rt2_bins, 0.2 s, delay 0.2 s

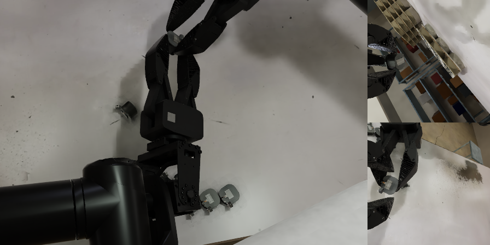R 504 -2 171, -23 71 -67, 96 7 -25, 47. L 496 2 168, 98 -19 -6, 19 73 66, 32. Camera 149 51 827, 31 -6 -95, -19 -98 0

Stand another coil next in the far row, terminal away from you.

0 128 128 128 128 128 128 188 128 128 128 128 128 128 193
